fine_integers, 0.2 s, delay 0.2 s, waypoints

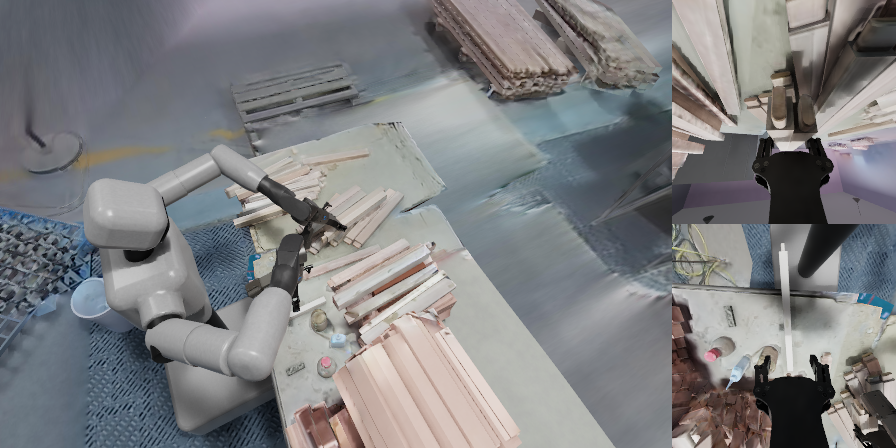R 319 -170 151, -13 1 -99, 5 100 0, 72. L 614 61 97, 57 14 -81, -24 97 0, 50. Camera 247 -653 1238, 25 51 -82, 89 -45 -1
31884,-16985,15091,-813,-30105,-23,7162,61353,6055,9655,-3019,24940,1020,5046

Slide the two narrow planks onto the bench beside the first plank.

34126,-14755,16091,-811,-30085,-65,7196,50610,2507,10655,-831,25023,269,902
